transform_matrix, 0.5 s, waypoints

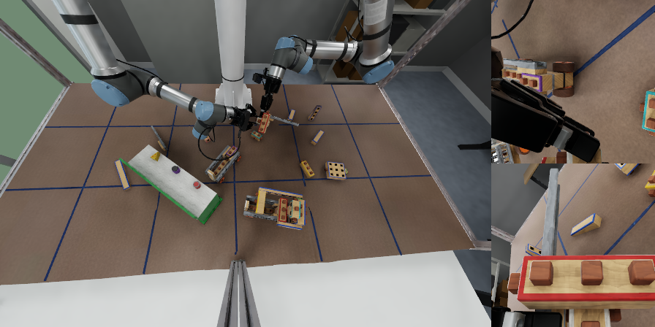R 316 123 184, -28 81 -52, 63 -25 -73, 31. L 306 151 210, 61 -28 -74, -61 44 -66, 32. Camera 857 1 809, -41 7 -91, 6 100 5
right matrix: 0.723 0.631 -0.281 0.316 0.535 -0.254 0.806 0.123 0.437 -0.733 -0.522 0.184; gripper: 0.031
left matrix: -0.511 -0.610 0.605 0.306 -0.854 0.437 -0.281 0.151 -0.093 -0.661 -0.745 0.210; gripper: 0.032

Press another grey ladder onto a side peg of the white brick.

right matrix: 0.714 0.641 -0.284 0.317 0.542 -0.248 0.803 0.123 0.444 -0.727 -0.524 0.184; gripper: 0.000
left matrix: -0.511 -0.611 0.605 0.310 -0.854 0.437 -0.281 0.149 -0.092 -0.660 -0.745 0.205; gripper: 0.000
